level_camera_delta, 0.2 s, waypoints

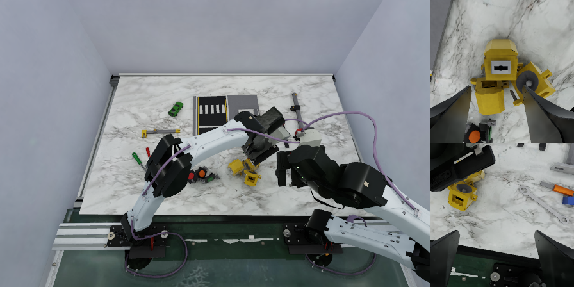R 237 640 267, -11 72 69, 98 -2 18, 86. L 140 750 368, 31 93 18, 50 1 -87, 58. Camera 840, 0 87 49, 100 0 0

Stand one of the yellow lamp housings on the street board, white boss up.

R500500500500500500500 L499507498498501501499
